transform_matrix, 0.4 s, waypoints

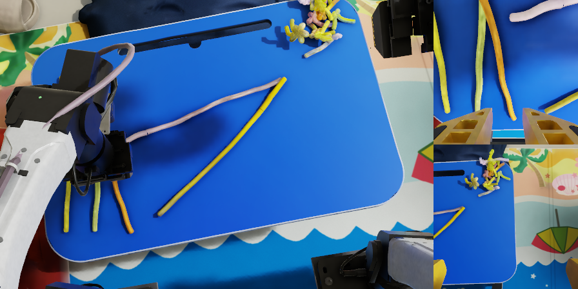R 269 -271 303, 47 -1 -89, 1 -100 1, 94. L 213 167 86, -2 0 -100, 1 -100 0, 23. Camera 5 2 847, 28 -1 -96, -15 -99 -4
right matrix: 0.885 0.005 0.465 0.269 0.009 -1.000 -0.005 -0.271 0.465 0.009 -0.885 0.303; gripper: 0.094
left matrix: 1.000 0.007 -0.016 0.213 0.007 -1.000 0.004 0.167 -0.016 -0.004 -1.000 0.086; gripper: 0.023

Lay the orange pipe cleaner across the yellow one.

right matrix: 0.885 0.005 0.466 0.269 0.008 -1.000 -0.005 -0.271 0.466 0.008 -0.885 0.303
left matrix: 0.996 0.083 -0.019 0.201 0.083 -0.997 0.004 0.176 -0.018 -0.005 -1.000 0.004
